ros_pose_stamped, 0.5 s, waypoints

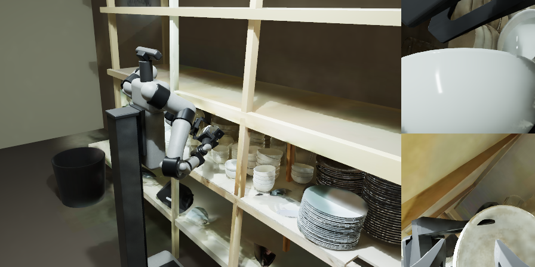R 350 -7 269, 68 63 37, 67 -34 -65, 34. L 378 46 234, 56 -76 -33, -52 -1 -85, 86. Camera -761 -1414 906, 56 75 -34, 80 -60 0
right_pose: {position: {x: 0.3498, y: -0.0068, z: 0.2694}, orientation: {x: -0.559, y: 0.011, z: -0.600, w: 0.572}}
right_gripper: {position: 0.0343}
left_pose: {position: {x: 0.3778, y: 0.0459, z: 0.2338}, orientation: {x: -0.417, y: 0.703, z: -0.574, w: 0.056}}
left_gripper: {position: 0.0864}

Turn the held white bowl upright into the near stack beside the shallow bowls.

right_pose: {position: {x: 0.3506, y: -0.0099, z: 0.2681}, orientation: {x: -0.560, y: 0.011, z: -0.601, w: 0.569}}
right_gripper: {position: 0.0357}
left_pose: {position: {x: 0.3739, y: 0.0451, z: 0.2335}, orientation: {x: -0.415, y: 0.709, z: -0.568, w: 0.052}}
left_gripper: {position: 0.0456}
